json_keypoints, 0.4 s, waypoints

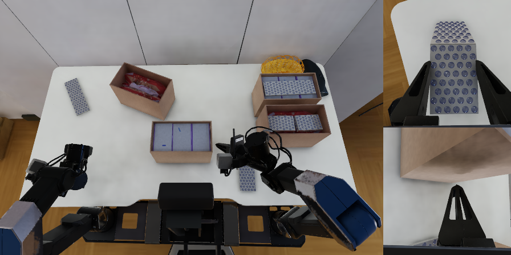R 243 -94 83, 47 70 -54, 77 -1 64, 0. L 127 438 81, 16 67 -72, 96 -26 -3, 55. Camera -12 -16 861, 38 2 -92, 2 -100 -2
{"right": {"points": [187.1, -177.6, 148.1, 235.4, -93.5, 76.7, 250.7, -93.8, 89.6]}, "left": {"points": [107.5, 357.8, 168.1, 163.1, 428.5, 80.2, 90.5, 448.2, 82.3]}}

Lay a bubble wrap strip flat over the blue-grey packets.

{"right": {"points": [187.1, -177.4, 148.3, 235.4, -93.3, 76.9, 250.7, -93.6, 89.8]}, "left": {"points": [99.8, 338.7, 220.7, 179.5, 379.7, 134.7, 131.7, 422.5, 134.8]}}
